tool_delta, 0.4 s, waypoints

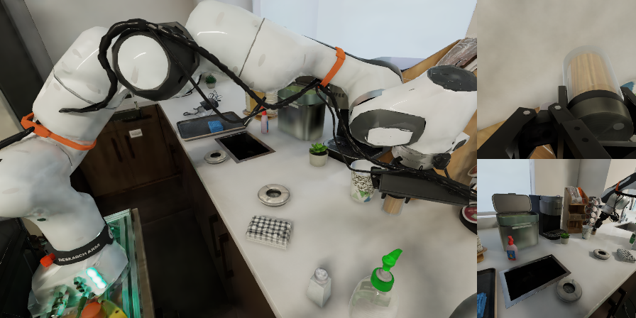R 367 413 473, 16 93 32, -89 0 45, 47. Camera 484, -4 49 87, 100 9 0

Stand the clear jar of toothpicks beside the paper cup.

R504492514498502497460
